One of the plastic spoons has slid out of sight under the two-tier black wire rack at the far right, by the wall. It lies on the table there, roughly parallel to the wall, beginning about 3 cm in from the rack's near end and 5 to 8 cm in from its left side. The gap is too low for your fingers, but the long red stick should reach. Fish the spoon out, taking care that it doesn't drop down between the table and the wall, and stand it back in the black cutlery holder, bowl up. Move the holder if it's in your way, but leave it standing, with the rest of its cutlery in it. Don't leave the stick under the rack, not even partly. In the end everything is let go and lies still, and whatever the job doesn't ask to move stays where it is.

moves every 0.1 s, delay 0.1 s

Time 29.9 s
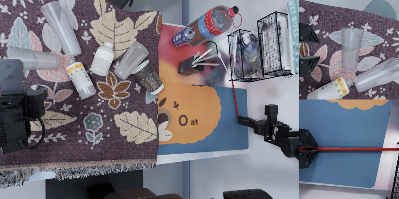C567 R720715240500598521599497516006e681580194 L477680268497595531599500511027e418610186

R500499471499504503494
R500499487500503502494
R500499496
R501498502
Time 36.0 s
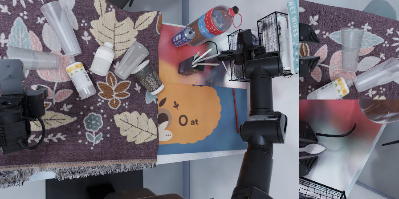C567 R689716331498596528586487549030e655629238 L477680268497595531599500511027e418610186

hold
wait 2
R500501500500500500495
R500502500500500500495
R500502500500500500470
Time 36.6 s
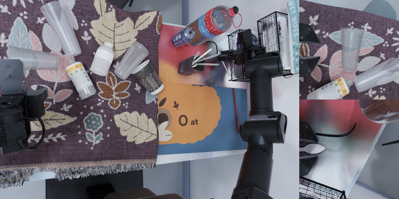C567 R689716331498596528586488549028e654628238 L477680268497595531599500511027e418610186

R500502500500500500472
R501502499500500500482
R500504497499500500491
R500504497499500500491
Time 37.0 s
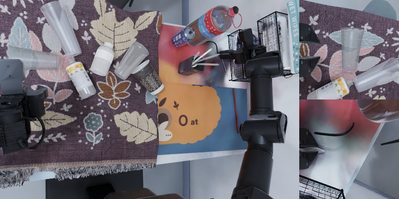C567 R689715332499596528586487549009e654628238 L477680268497595531599500511027e418610186

R500505497499500500492
R500505497
R499505497
R499505496
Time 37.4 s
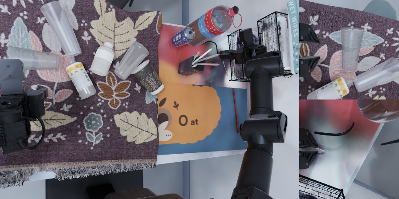C567 R690715332498596528586487549008e654628238 L477680268497595531599500511027e418610186

R499505496
R500505496
R500505496
R499505496
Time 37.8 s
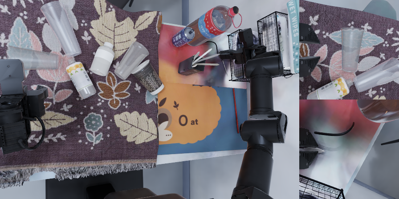C567 R690715332499596528586487549008e654628238 L477680268497595531599500511027e418610186

R500503493499501501492
R501501490499502501492
R501501487499503500493
R499501485499504500495
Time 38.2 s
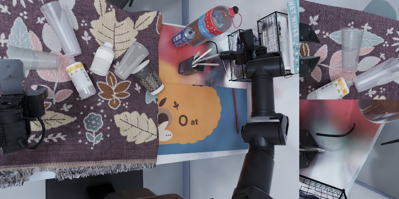C567 R689714330499596528587487547006e657629235 L477680268497595531599500511027e418610186

R497500484499505501495
R496499483499505501495
R494497482500505501495
R493496482501505501495
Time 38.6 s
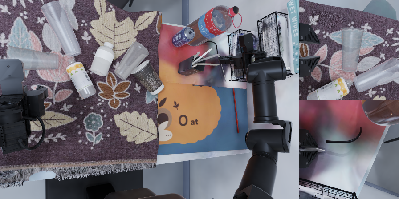C567 R687714323500596527591489540006e664630228 L477680268497595531599500511027e418610186

R492494481501505502495
R490492479501505503495
R492492481501504502495
R493493484501504502495
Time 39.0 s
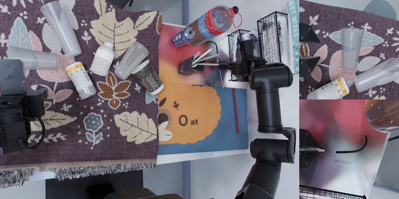C567 R683711315499596528594491533005e669630220 L477680268497595531599500511027e418610186

R496496491
R500498497
hold
hold
